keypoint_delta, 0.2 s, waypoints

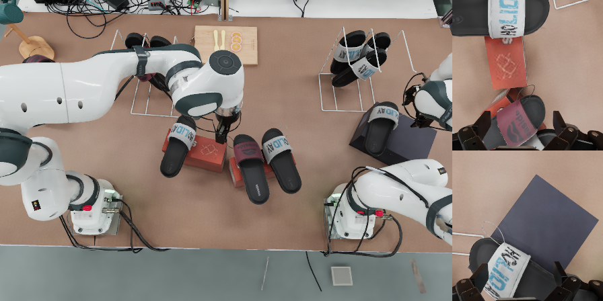R 702 892 448, 14 99 -4, 10 -5 -99, 89. L 11 819 359, 3 100 0, 34 -1 94, 89. Camera 1108, 0 95 33, 100 -1 0

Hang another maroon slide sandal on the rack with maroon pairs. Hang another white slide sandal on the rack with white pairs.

R496479537510505487442496482 L553523500460520461534472444
